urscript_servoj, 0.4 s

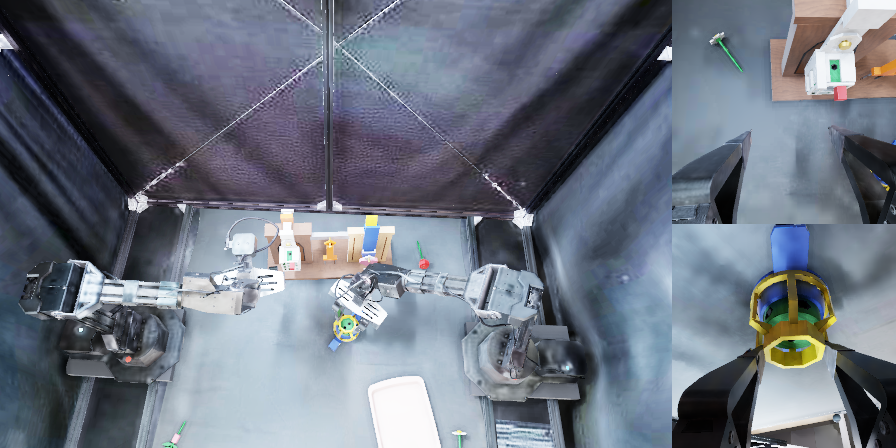R joints -21 14 20 25 52 90, 68 -64 59, -28 20 -94, -58 -81 -1, 44. L joints 3 -8 21 35 77 -102, 136 157 218, 57 -1 -82, 9 -99 7, 61. Camera -240 -37 1267, 44 1 -90, 4 -100 1
servoj([-0.3578, 0.2486, 0.3493, 0.4401, 0.9002, 1.5754]) # right
rq_move(77) # right
servoj([0.0543, -0.1359, 0.3624, 0.6134, 1.3474, -1.7827]) # left
rq_move(4) # left

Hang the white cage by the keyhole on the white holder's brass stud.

servoj([-0.3618, 0.2626, 0.3412, 0.4327, 0.9101, 1.5841]) # right
rq_move(17) # right
rq_move(0) # left
